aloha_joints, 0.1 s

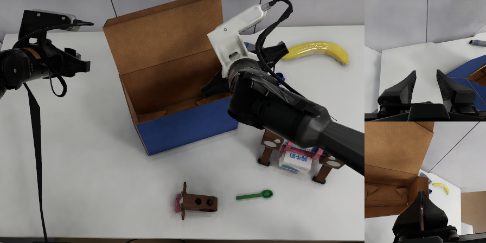R joints 47 92 -70 -49 49 44, 369 -97 264, 71 -2 -70, 33 -87 36, 0. L joints -5 83 -62 -3 32 7, 401 265 244, 62 -9 -78, -16 -99 -1, 49. Camera -11 -21 851, 40 5 -92, 1 -100 -5
[-0.087, 1.456, -1.075, -0.048, 0.556, 0.118, 0.49, 0.816, 1.609, -1.221, -0.864, 0.855, 0.775, 0.00]

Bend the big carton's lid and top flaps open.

[-0.093, 1.437, -1.091, -0.038, 0.604, 0.097, 0.50, 0.823, 1.612, -1.234, -0.847, 0.863, 0.764, 0.00]
